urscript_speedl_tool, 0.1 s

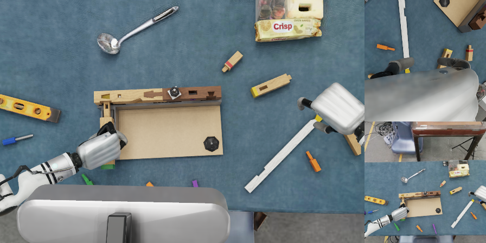R 311 923 157, -28 96 -2, -66 -18 72, 44, tips 3 94 124, -9 132 148, -17 78 93, -35 75 87, -51 83 81. L -205 1044 129, -3 87 50, 100 -1 8, 31, tips -1 89 121, 19 118 150, 18 81 75, 34 84 73, 51 87 68. Camera 1136, 0 99 15, 100 0 0

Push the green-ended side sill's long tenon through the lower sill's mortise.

speedl(in_tool([0.000, 0.000, 0.000, 0.00, 0.00, 0.00]), a=5) # right
rq_move(154) # right
set_thumb([0.000, 0.000, 0.000]) # right
set_index([0.000, 0.000, 0.000]) # right
set_middle([0.000, 0.000, 0.000]) # right
set_ring([0.000, 0.000, 0.000]) # right
set_little([0.000, 0.000, 0.000]) # right
speedl(in_tool([0.027, 0.004, 0.018, 0.00, 0.00, 0.00]), a=5) # left
rq_move(255) # left
set_thumb([0.000, 0.000, 0.000]) # left
set_index([0.000, 0.000, 0.000]) # left
set_middle([0.000, 0.000, 0.000]) # left
set_ring([0.000, 0.000, 0.000]) # left
set_little([0.000, 0.000, 0.000]) # left
